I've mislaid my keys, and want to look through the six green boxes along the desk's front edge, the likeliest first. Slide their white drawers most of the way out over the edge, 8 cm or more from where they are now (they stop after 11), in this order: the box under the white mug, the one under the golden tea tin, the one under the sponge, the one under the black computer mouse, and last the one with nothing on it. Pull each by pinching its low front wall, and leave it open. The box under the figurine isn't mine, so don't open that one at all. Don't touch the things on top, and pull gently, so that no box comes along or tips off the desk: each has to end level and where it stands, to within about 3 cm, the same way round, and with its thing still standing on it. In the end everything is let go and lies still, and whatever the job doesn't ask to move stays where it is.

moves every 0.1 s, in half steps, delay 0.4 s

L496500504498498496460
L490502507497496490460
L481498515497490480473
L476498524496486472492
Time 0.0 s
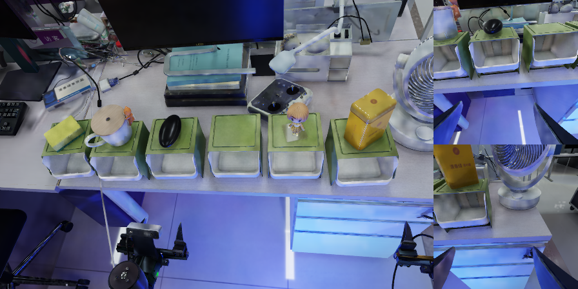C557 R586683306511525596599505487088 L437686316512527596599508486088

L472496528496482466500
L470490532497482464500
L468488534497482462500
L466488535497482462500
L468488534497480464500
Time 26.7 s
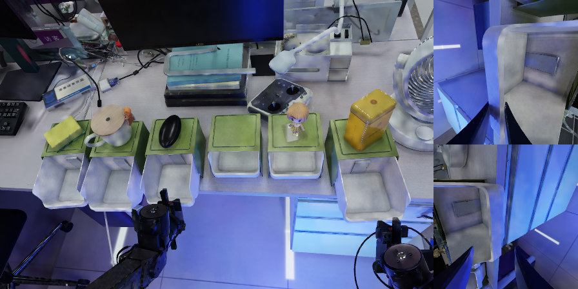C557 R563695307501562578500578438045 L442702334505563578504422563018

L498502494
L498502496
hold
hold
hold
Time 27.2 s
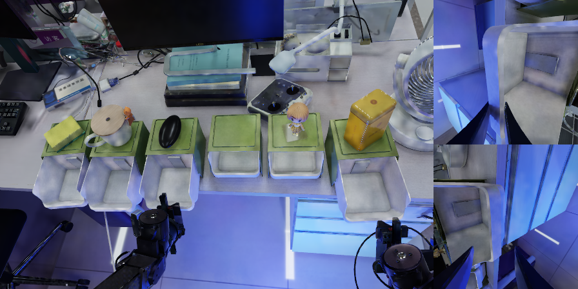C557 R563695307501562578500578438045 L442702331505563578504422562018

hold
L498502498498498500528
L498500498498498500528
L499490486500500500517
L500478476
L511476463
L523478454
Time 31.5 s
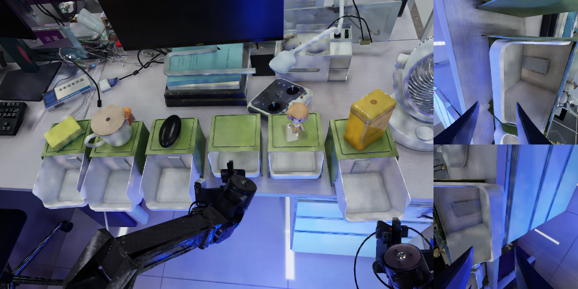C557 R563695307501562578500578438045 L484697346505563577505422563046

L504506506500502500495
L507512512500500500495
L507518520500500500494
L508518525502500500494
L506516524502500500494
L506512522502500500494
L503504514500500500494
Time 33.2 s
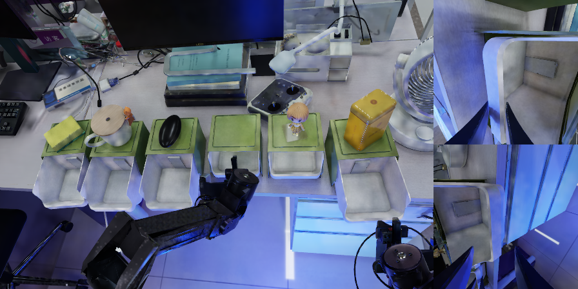C557 R563695307501562578500578438045 L485702352505563577506422563020

L493502456500498500507
L492502452
L492502452
L494502452
L495502454
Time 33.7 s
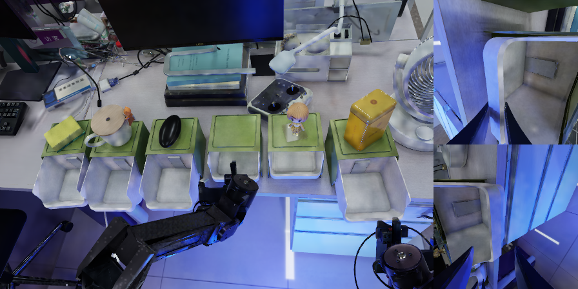C557 R563695307501562578500578438045 L485702348506563577506422563018

L496502470
L496500476
L494500474
L494500474
L497500480
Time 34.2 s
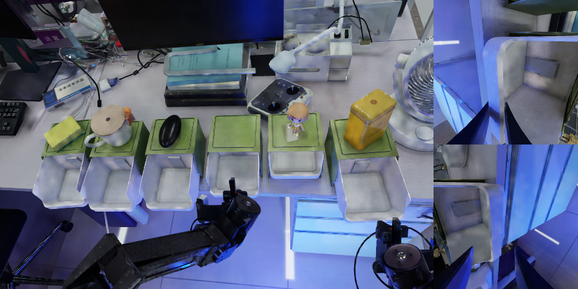C557 R563695307501562578500578438045 L484702337506563578506422563018

L497500488
L495500488
L495500486
L495500484
L495498484
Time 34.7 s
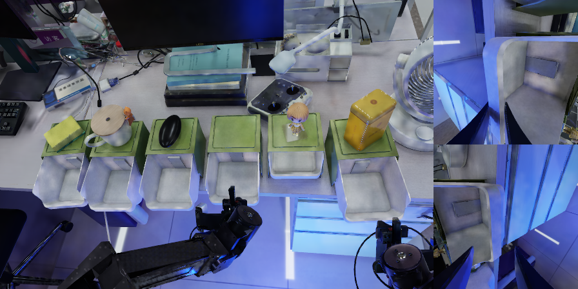C557 R563695307501562578500578438045 L484702332506563577506422563018

L495498490
L496498496
hold
hold
hold
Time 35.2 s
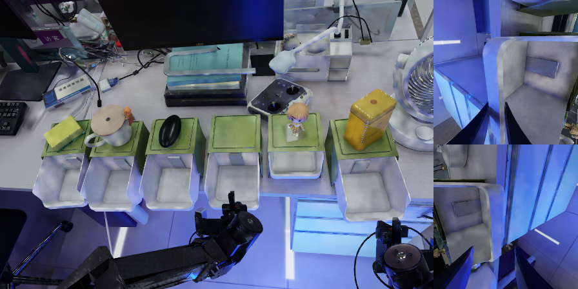C557 R563695307501562578500578438045 L483703329506563577506422563018

hold
hold
L498498500502498502528
L498498500502498502528
L501492486500500500517
L502484474
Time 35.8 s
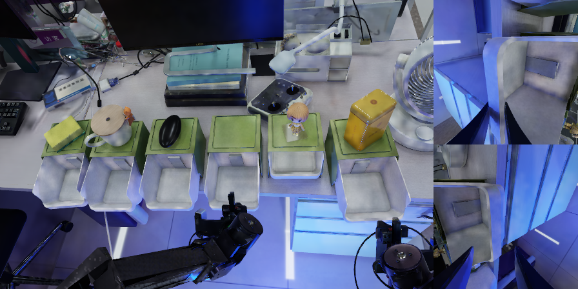C557 R563695307501562578500578438045 L483702328506563577506422563018

L497472458
L494466446
L492470452
L493478462
L497488480
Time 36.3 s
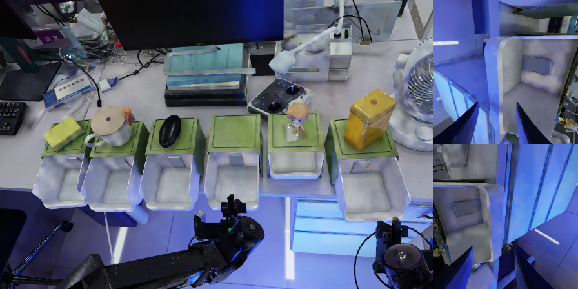C557 R563695307501562578500578438045 L483699326505561579505421561045

L497498492
hold
hold
hold
hold
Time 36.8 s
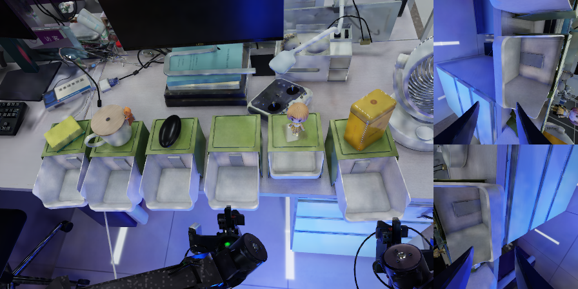C557 R563695307501562578500578438045 L482693317505562579506421562045

hold
hold
hold
hold
hold
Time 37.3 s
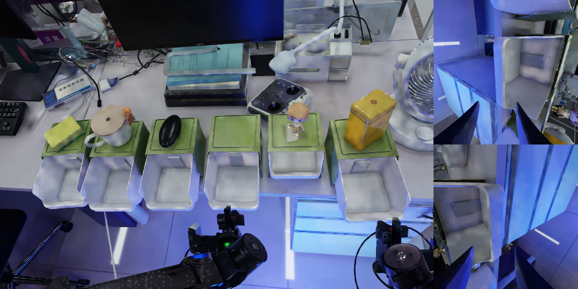C557 R563695307501562578500578438045 L482693317504562578506421562045

hold
hold
hold
hold
hold
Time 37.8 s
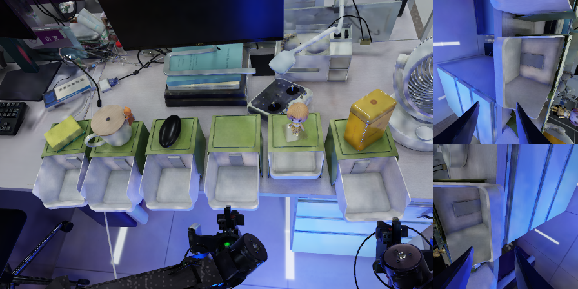C557 R563695307501562578500578438045 L482693317504562578506421562045

done
